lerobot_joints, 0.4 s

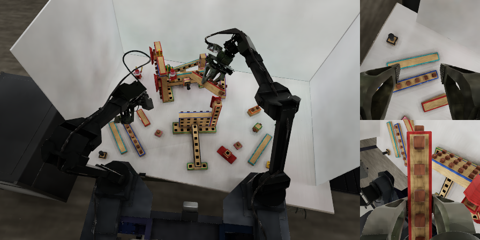R joints 14 31 -30 40 104 -5, 400 -44 291, -42 53 -74, 24 -72 -65, 31. L joints -19 -12 38 32 81 39, 244 325 235, -4 58 -81, 93 31 17, 55. Camera -197 31 996, 50 3 -87, 7 -100 1
{"right_j1.pos": 13.6, "right_j2.pos": 30.8, "right_j3.pos": -30.0, "right_j4.pos": 39.8, "right_j5.pos": 104.1, "right_j6.pos": -5.5, "right_grip.pos": 46, "left_j1.pos": -19.2, "left_j2.pos": -12.4, "left_j3.pos": 37.7, "left_j4.pos": 32.0, "left_j5.pos": 81.3, "left_j6.pos": 39.0, "left_grip.pos": 81}

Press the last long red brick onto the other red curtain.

{"right_j1.pos": 14.7, "right_j2.pos": 26.6, "right_j3.pos": -27.0, "right_j4.pos": 44.3, "right_j5.pos": 106.2, "right_j6.pos": -7.2, "right_grip.pos": 0, "left_j1.pos": -22.1, "left_j2.pos": -11.5, "left_j3.pos": 37.1, "left_j4.pos": 34.1, "left_j5.pos": 82.3, "left_j6.pos": 41.1, "left_grip.pos": 81}
